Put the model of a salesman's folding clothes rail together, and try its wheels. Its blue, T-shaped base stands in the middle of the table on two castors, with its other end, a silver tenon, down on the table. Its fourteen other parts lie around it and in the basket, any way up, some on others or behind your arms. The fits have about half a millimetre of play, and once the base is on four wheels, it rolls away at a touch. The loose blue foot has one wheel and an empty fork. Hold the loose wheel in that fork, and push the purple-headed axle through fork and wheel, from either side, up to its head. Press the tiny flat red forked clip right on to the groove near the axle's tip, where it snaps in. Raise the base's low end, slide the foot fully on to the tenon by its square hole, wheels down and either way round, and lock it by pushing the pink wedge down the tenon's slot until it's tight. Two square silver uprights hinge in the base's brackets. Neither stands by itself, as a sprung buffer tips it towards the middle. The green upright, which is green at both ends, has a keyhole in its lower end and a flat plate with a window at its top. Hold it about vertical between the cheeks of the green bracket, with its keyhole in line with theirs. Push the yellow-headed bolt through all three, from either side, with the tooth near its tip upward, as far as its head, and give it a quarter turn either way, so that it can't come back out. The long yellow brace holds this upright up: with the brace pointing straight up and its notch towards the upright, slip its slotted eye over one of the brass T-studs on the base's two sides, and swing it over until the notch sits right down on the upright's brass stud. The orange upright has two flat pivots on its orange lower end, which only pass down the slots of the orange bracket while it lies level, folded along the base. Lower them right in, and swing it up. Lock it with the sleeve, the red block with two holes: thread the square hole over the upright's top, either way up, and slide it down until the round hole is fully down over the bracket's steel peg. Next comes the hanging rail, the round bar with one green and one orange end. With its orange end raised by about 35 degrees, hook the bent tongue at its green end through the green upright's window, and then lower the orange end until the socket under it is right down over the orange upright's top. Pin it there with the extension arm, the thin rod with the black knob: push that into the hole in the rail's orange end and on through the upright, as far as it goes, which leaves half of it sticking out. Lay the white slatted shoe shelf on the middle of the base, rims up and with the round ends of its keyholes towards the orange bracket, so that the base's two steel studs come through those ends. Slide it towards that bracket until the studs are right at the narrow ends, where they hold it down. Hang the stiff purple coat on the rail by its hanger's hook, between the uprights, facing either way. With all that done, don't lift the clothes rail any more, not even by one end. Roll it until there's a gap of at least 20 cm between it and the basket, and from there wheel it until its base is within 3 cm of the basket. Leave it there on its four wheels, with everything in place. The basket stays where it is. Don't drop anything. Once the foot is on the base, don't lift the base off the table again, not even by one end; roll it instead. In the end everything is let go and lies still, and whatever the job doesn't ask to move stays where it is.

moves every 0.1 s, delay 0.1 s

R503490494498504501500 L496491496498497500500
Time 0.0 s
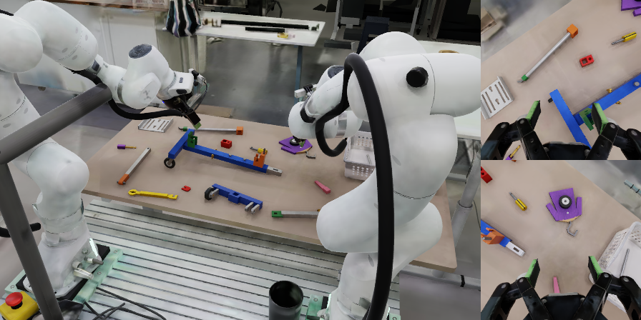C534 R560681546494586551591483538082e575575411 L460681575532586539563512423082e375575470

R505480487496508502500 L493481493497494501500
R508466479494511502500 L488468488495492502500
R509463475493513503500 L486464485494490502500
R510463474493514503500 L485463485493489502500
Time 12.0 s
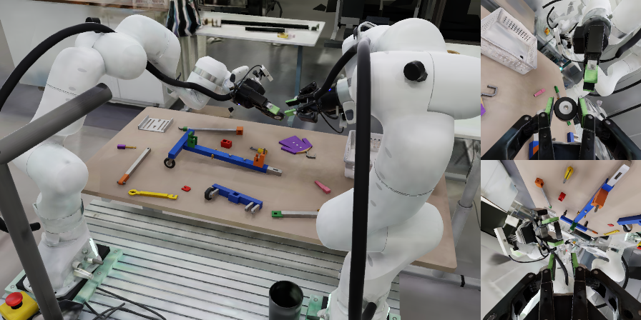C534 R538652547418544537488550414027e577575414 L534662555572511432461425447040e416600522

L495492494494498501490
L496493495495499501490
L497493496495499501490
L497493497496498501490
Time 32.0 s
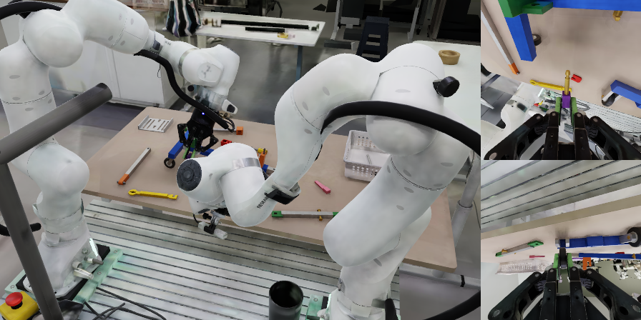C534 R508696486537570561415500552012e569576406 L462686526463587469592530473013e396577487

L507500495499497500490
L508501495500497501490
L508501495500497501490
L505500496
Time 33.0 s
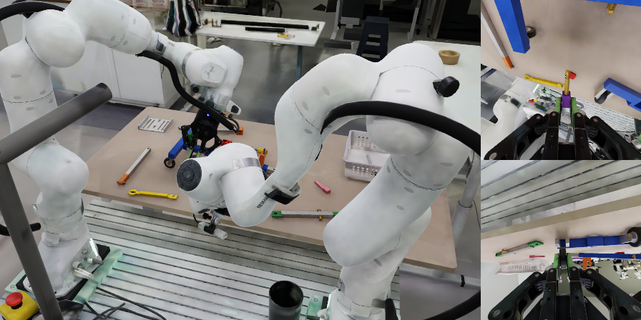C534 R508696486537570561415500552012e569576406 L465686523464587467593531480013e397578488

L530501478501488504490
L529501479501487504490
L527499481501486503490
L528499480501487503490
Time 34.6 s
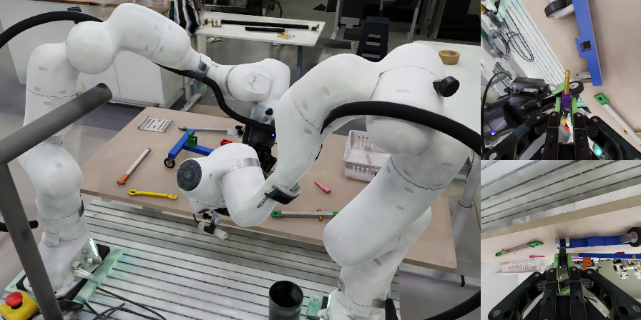C534 R508696486537570561415500552012e569576406 L511686489479585451571548552013e416586496

L528500479501487503490
L529501480502487504490
L529504480502487504490
L528507480501487503490
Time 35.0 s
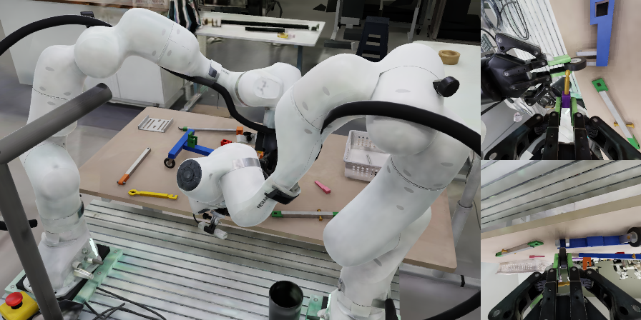C534 R508696486537570561415500552012e569576406 L523686480485585449556550566013e421589496

L519519487501490502490
L511527493501493501490
L505521498501496501490
L501517500
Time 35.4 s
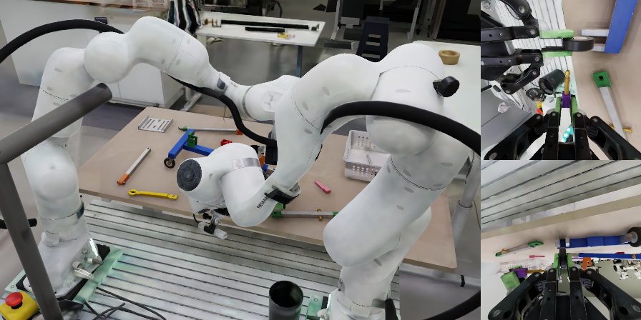C534 R508696486537570561415500552012e569576406 L530694475489585448546551573013e426592496

L499515501
L499520502500499500490
L500517501
L499510502
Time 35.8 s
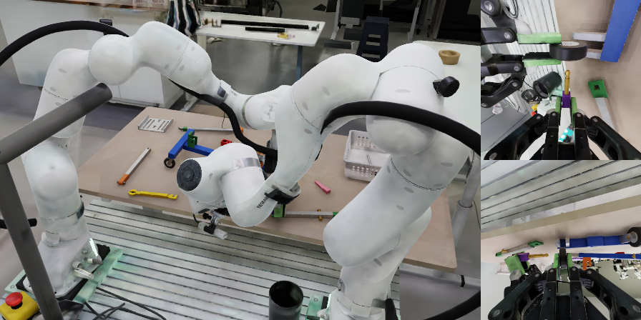C534 R508696486537570561415500552012e569576406 L529701475489585448544551574013e427594497

L497507502
L496507502
L497507502
L497506502
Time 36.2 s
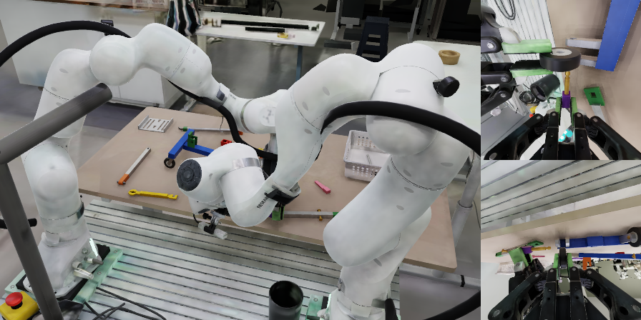C534 R508696486537570561415500552012e569576406 L528704476489585448544551574013e428594497

L497506503
L497505502
L499503500
hold
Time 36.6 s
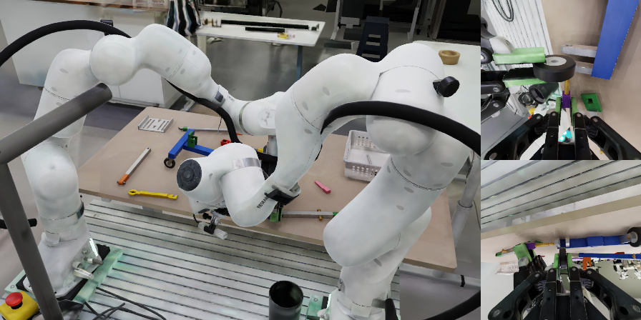C534 R508696486537570561415500552012e569576406 L527706477489585448544551574013e428594498

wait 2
R499502499
R498504498
R499507498
R499509500
R499506502
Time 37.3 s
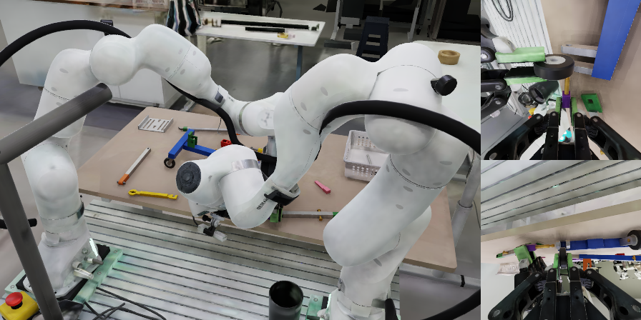C534 R508698485537570560415501552012e568576407 L527706477489585448544551574013e428594498

R499506501
R499507501
R499507500
R499508501
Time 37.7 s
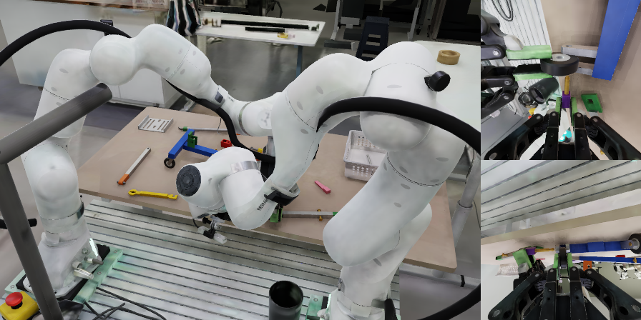C534 R508700485538570560415501552012e567576409 L527706477489585448544551574013e428594498

R499507501
R499506500
R499507501
R499507501
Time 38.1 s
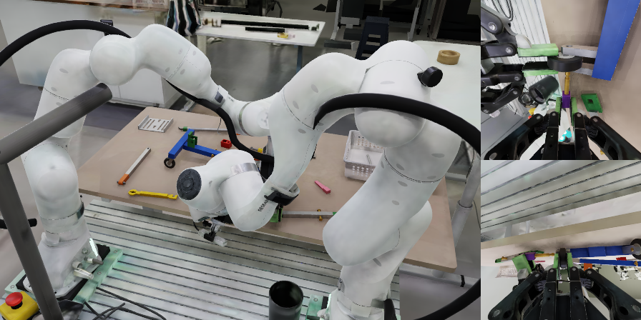C534 R508702485538570560415501552012e565576411 L527706477489585448544551574013e428594498

R499507501
R499503501
hold
hold
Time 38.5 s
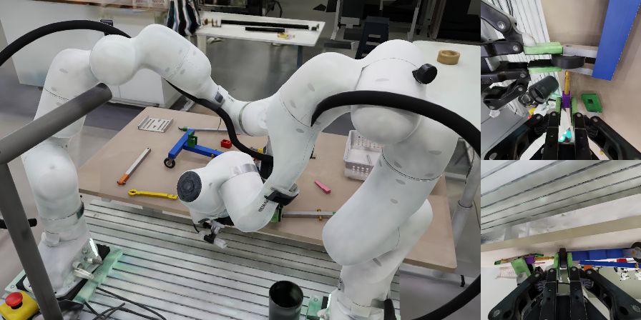C534 R508704486538570560415501552012e564576413 L527706477489585448544551574013e428594498

hold
R499501500
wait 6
L497500501
L495501502499500501490
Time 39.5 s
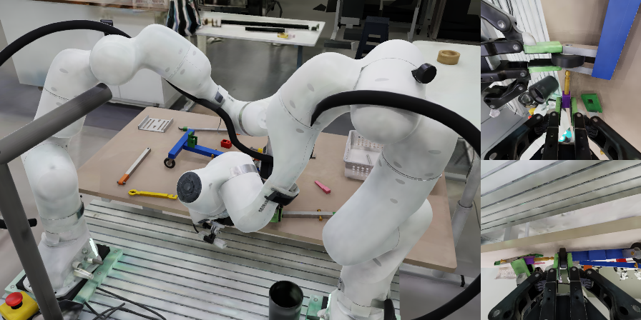C534 R508704486537570561415500552012e564576413 L527706477489585448544551574013e427594498

L494501503
L495500503
L495499503
L494499503
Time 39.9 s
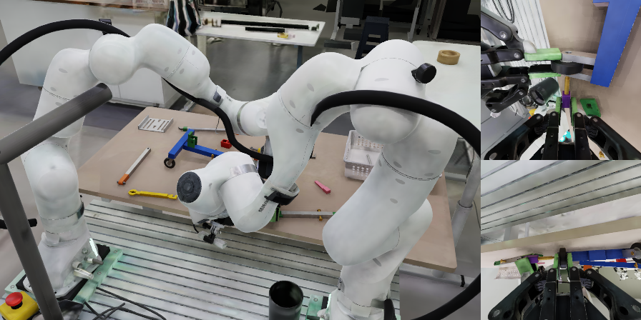C534 R508704486537570561415500552012e564576413 L525706478489585448544551574013e427594498

L494500504
L494500503
L494500503
L493500504
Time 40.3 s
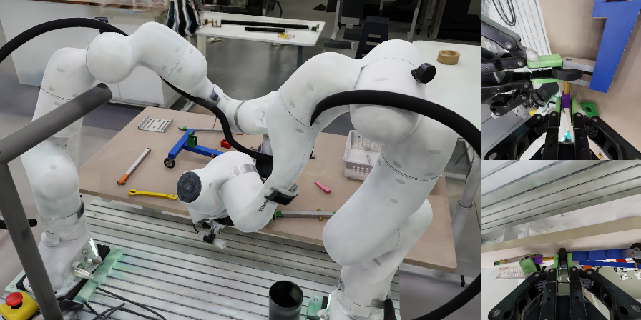C534 R508704486537570561415500552012e564576413 L523706479489584448544552574013e425593498

L493501504
L493500504
L493500504
L493500504
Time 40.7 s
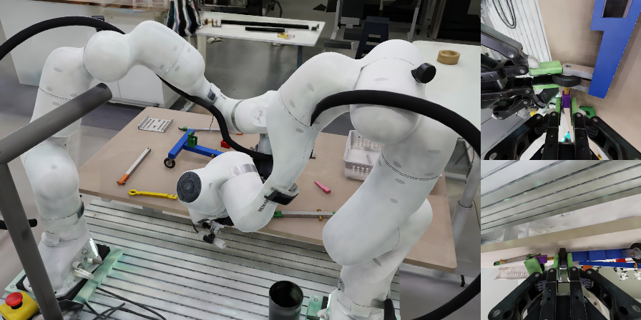C534 R508704486537570561415500552012e564576413 L521706480489584448544551574013e424592497

L492501505
L491501505
R502500499 L490501506
R503501499 L500500500500500500490
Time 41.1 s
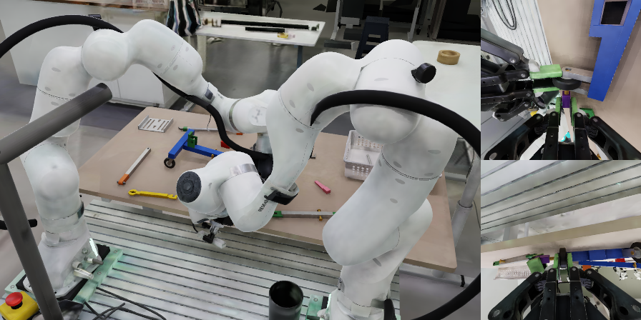C534 R507704486537570561414500552012e564576413 L519706481490584447544551574013e423591497

R503501499 L500500500
R503501499
L498500500
L498500500
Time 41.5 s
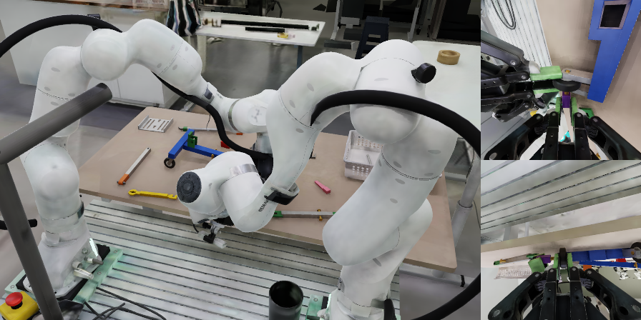C534 R508704486537570561415500552012e564576413 L520706481490585447544551574013e423591497

R501500499499500500514 L498500500
L498500500
hold
R499500501500499500496
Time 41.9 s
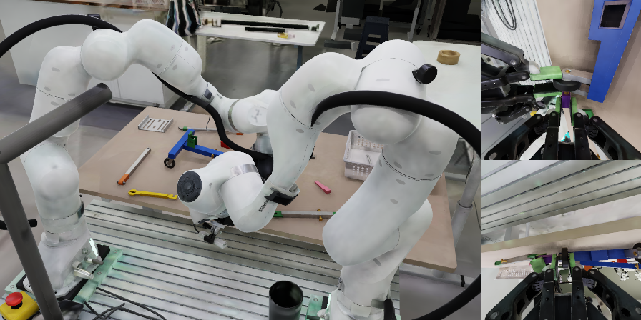C534 R508704485538571560415501552023e564576413 L519706481490584447544551574013e423591497

R498499501500499500489
R499500501500500500491
hold
hold
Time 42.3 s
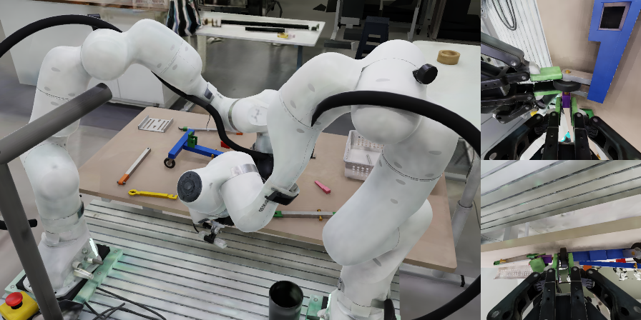C534 R508704486537571560414501552015e564576413 L519706481490584447544551574013e423591497

hold
L498500501
L496500502
L494501502500500501490
L493500502
L494500502501501501490
L493500502
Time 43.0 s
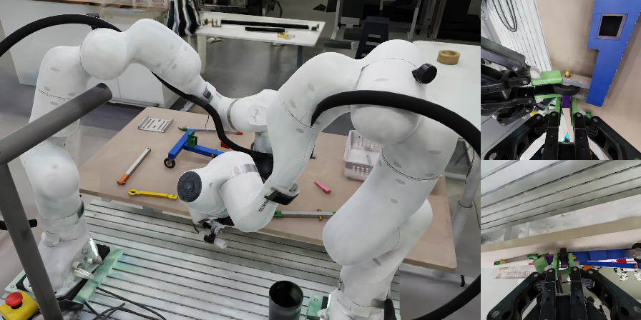C534 R508704486537571560415501552015e564576413 L518706482489584448543552574013e422590497

L496500501
L497500501
L498500501
L498500501
L498500501
L498500501
L498500501
L498500501
R501500500500500500506 L498500501500500501514
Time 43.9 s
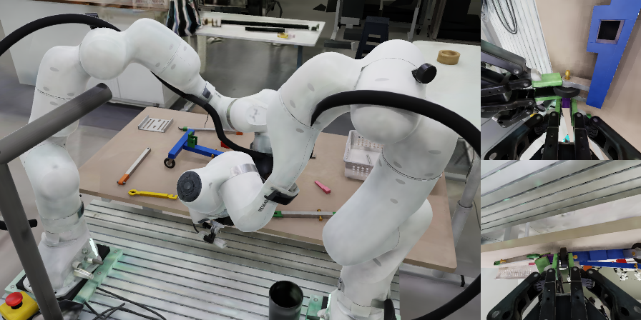C534 R508704486537571560415501552015e564576413 L517706482488585448544551574013e422590497

R501500500500500500506 L498500501500500501509
R501500500500500500506 L498500501500500501509
hold
R496490491 L500490507
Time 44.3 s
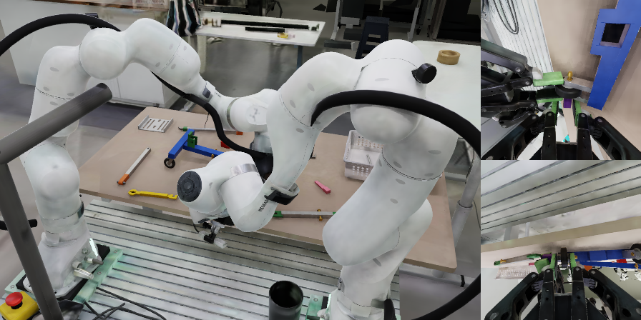C534 R508704486537571560415501552021e565576412 L517706482488584448543552574022e421590497

R491479483 L501480514
R503465474500501501500 L489468520505502503500
R517459473 L479466520510504506500
R524464478499501502500 L477472514511503507500
